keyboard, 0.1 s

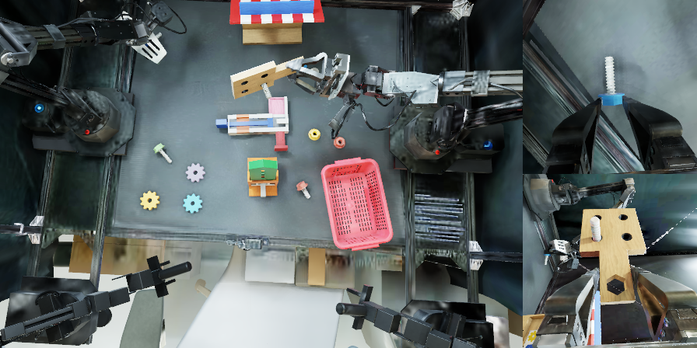R 60 731 354, -99 -6 10, 6 -100 -3, 38. L -340 1008 569, -7 92 38, 71 31 -63, 25. Camera 1048, 0 98 18, 100 0 0

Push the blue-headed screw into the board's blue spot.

R> x17 L> d10 r8 s6 i2 e4 j1 x14
